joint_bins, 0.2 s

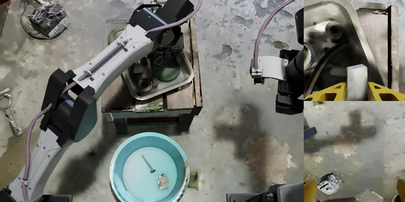R joints -3 93 81 -78 1 -81, 285 -329 493, -1 -1 -100, 98 -21 -1, 91. L joints -40 146 134 -55 -8 -41, 464 -53 406, 40 -16 -90, 1 -98 18, 20. Camera 16 -4 1201, 32 0 -95, -1 -100 0

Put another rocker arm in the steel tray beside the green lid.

128 128 128 128 128 128 247 127 127 122 134 127 127 0
